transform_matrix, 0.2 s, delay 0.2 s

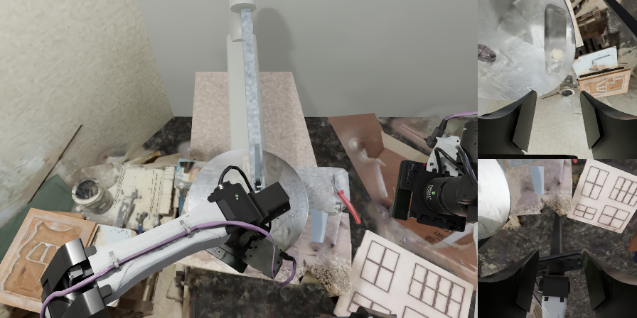R 210 -381 616, 35 -9 -93, -26 -97 0, 58. L 217 -23 464, -1 1 -100, -82 57 1, 58. Camera 51 -49 1184, 45 -2 -89, -4 -100 1
right matrix: 0.899 -0.257 0.354 0.210 -0.240 -0.966 -0.092 -0.381 0.366 -0.002 -0.931 0.616; gripper: 0.058
left matrix: -0.568 -0.823 -0.009 0.217 -0.823 0.567 0.011 -0.023 -0.004 0.014 -1.000 0.464; gripper: 0.058

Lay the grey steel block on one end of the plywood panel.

right matrix: 0.898 -0.257 0.356 0.210 -0.240 -0.966 -0.093 -0.381 0.368 -0.002 -0.930 0.616
left matrix: -0.575 -0.818 -0.010 0.214 -0.818 0.575 0.013 -0.034 -0.005 0.016 -1.000 0.420
